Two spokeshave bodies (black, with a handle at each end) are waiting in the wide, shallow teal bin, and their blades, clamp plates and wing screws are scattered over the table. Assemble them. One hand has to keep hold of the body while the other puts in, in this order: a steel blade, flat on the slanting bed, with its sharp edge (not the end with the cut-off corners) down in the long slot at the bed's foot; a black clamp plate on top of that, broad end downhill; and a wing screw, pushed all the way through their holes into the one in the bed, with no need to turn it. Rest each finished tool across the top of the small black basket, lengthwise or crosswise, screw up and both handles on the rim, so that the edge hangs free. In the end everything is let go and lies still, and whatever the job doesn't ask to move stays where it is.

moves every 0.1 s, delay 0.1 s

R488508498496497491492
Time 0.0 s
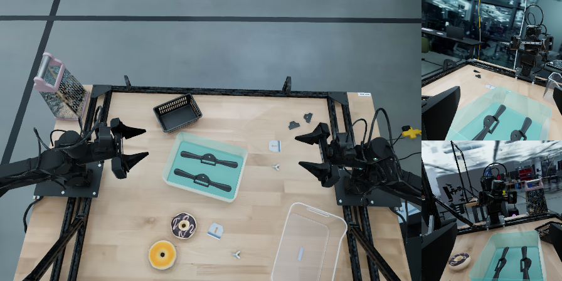C566 R561697332402483506502520598080 L455706341597498522522480405080

R476517496492495482492
R463525493489494471486
R454532492488494463490
R449536490490495458485
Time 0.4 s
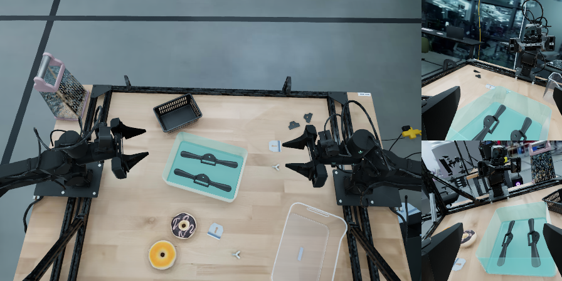C566 R548706329402521498505532595065 L455706341597498522522480405080

R447539490492496455490
R447540490495497453486
R448538490497498454490
R450538490499498455485
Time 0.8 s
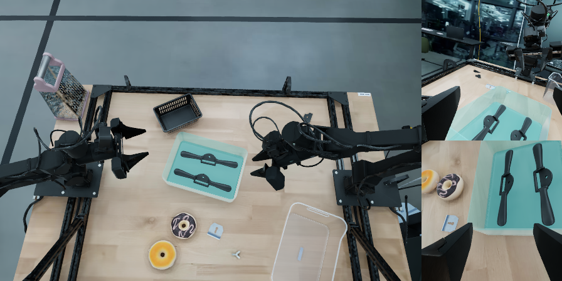C566 R530721326429570490520533592050 L455706341597498522522480405080

R453538491501498456490
R461534493503498462489
R469532494503498467494
R484528497503498474500
